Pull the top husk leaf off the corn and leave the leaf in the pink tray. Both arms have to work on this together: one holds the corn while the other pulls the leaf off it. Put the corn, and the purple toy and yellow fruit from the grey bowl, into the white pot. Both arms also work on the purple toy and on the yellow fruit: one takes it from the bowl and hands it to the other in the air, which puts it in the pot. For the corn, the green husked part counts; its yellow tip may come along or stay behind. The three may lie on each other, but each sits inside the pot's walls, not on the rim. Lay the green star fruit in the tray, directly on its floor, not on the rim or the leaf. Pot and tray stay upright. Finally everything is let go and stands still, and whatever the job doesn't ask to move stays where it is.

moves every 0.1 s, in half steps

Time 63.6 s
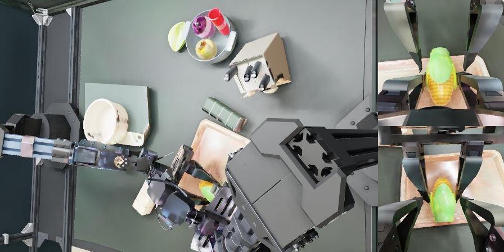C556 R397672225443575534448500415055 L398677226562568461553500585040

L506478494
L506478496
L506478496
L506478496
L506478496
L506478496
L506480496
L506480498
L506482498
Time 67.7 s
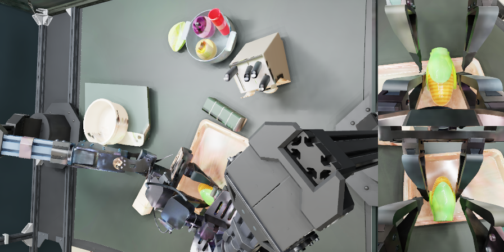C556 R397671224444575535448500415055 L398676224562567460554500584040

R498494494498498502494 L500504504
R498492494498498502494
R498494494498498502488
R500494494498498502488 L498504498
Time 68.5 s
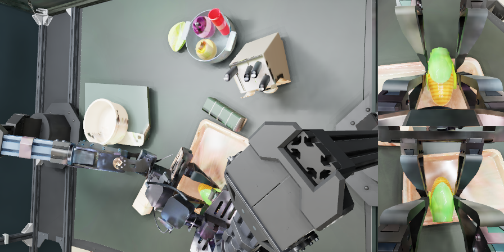C556 R397671224444575535447501415035 L398676224562567460554501584040

R498494492498496502488 L500504502
R498492492498496502494 L500504502
R498492492498496502494 L500504502
R500494492500496502494 L500504504
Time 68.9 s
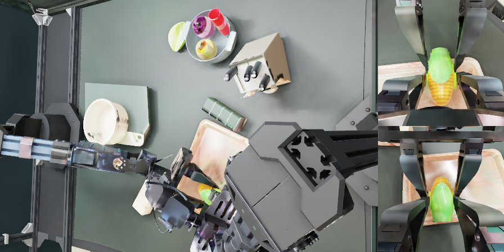C556 R397671224444575535447500415034 L398676224562567460554500584040

R500494492498496502504 L500504502
R498492492 L500504502
R498494492 L500504502
R500494492 L500504502
R498494490 L500504504
R498494490 L500504502
R500494492 L500504502
R498494490 L500504502
R498494490 L500504502
R500494492 L500504502
R500494492 L500504504
R498494490 L500504504
R498494490 L500504504
R498494490
R500494492
R498492490
R498494490498496502514
R500494492500496502512
R500494492500496502507
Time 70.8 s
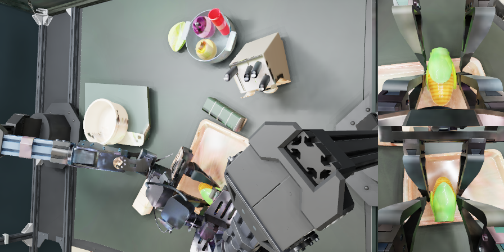C556 R397671224444575535448500415045 L398676225563567460554500584040

R498494492
R498494492
R500494494
R500492496
R500490498 L498502498
R502488498 L498502498
R502486500 L498502498
R502486500 L496502496
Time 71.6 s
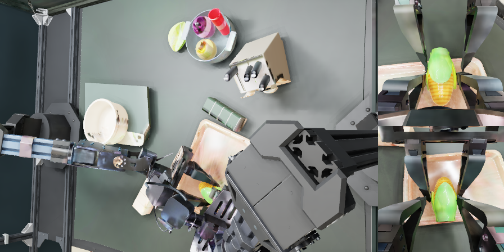C556 R397671224443575535448500415045 L398676225563567460554500584040

R502488498 L496504494
R502490498 L496502494
R502490498 L496504494
R502490498498498500494 L496504494
R502490498498498500494 L496504494
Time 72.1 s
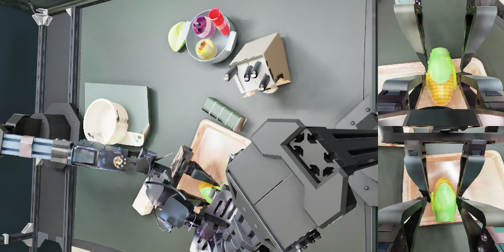C556 R397671225444575535448501415042 L398675225563567460553500585040

R502490496498498502488 L496504494
R500490494498498502488 L496504494
R500490492498496502488 L496504494
R500490492498496504488 L496504498
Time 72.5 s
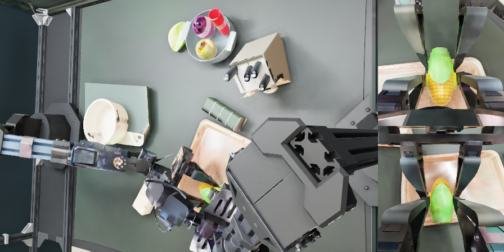C556 R397671225444575535447501415032 L398676225563567460554500584040

R500490492498496502488
R500490492498496502488
R500490492498496502494
R500490492498498504494
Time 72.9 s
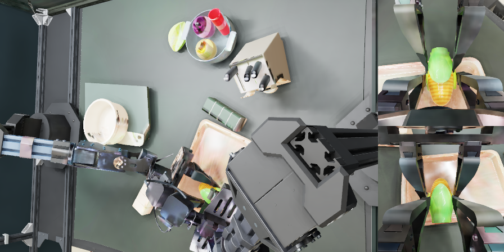C556 R397671225444575535447501415031 L398676225563567460554500584040

R500490492498498504494
R500490492498496502504
R500490492
R500490492
R500490492
R500490492
R500490492
R500490492
R500490494
R500492494
R502496496
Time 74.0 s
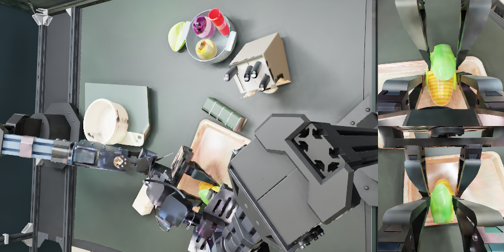C556 R397670225443575534448499415031 L398676226563567460553500585040

R502500496 L498498494
R502500496 L498498490
R504500496 L500498492
R504500496 L500498492
R504502496 L500498494
R502500496 L500498492
R504500496 L500498492
R504500496 L500498492
R502500496 L500498492
R504494496 L500498492
R506486496 L500498494
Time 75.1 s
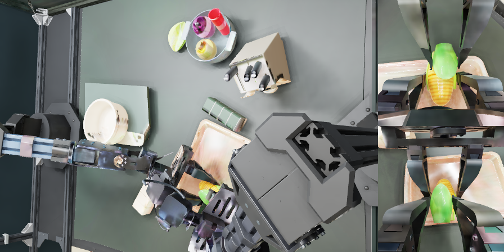C556 R397669225443575534448499414031 L398676226563567461553500585040

R506480494 L500498494
R506478494 L498498494
R504476492 L498498494
R504476492 L500498494
